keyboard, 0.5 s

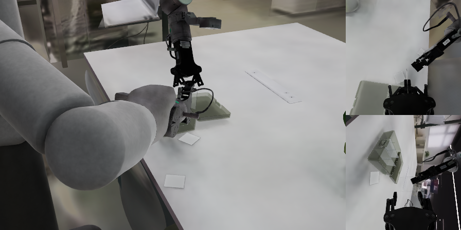R 45 463 845, 29 34 89, 10 -94 33, 58. L 46 458 910, 15 80 -58, -82 -23 -53, 1. Camera 613, 0 51 86, 100 0 0

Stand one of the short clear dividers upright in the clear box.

R> a17 f11 w18 k2 e4 j8 x1 L> a30 f8 w55 i7 e4 l2 x1
